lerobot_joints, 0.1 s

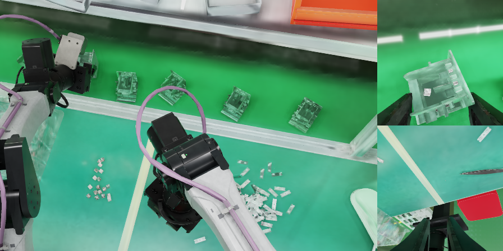R joints 40 114 106 -82 -18 68, 261 52 171, -19 24 -95, -48 -87 -12, 15. L joints 16 139 103 -7 19 16, 613 347 56, 75 -12 -65, -15 -99 2, 50. Camera 101 -20 948, 41 8 -91, 19 -98 0
{"right_j1.pos": 39.8, "right_j2.pos": 114.4, "right_j3.pos": 106.5, "right_j4.pos": -81.9, "right_j5.pos": -17.5, "right_j6.pos": 67.8, "right_grip.pos": 17, "left_j1.pos": 16.0, "left_j2.pos": 138.9, "left_j3.pos": 102.6, "left_j4.pos": -7.3, "left_j5.pos": 18.8, "left_j6.pos": 15.6, "left_grip.pos": 56}

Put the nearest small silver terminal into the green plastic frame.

{"right_j1.pos": 39.8, "right_j2.pos": 114.4, "right_j3.pos": 106.5, "right_j4.pos": -81.9, "right_j5.pos": -17.5, "right_j6.pos": 67.8, "right_grip.pos": 16, "left_j1.pos": 15.5, "left_j2.pos": 140.7, "left_j3.pos": 102.1, "left_j4.pos": -3.6, "left_j5.pos": 17.1, "left_j6.pos": 14.5, "left_grip.pos": 51}
